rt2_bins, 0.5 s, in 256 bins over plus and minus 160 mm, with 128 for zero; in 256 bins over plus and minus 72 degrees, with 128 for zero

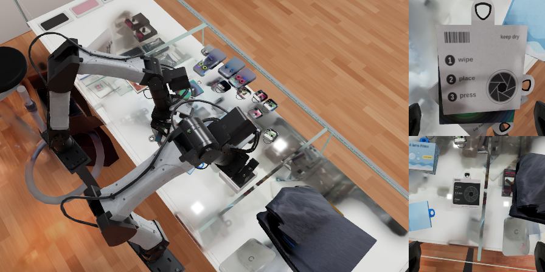R 279 -288 312, 48 1 -88, 3 -100 0, 98. L 318 36 69, 1 -21 -98, -81 -57 11, 98. Camera -52 -538 1099, 35 38 -86, 73 -68 0

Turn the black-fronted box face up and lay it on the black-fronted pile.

0 128 128 128 128 128 128 0 127 123 111 124 126 128 0
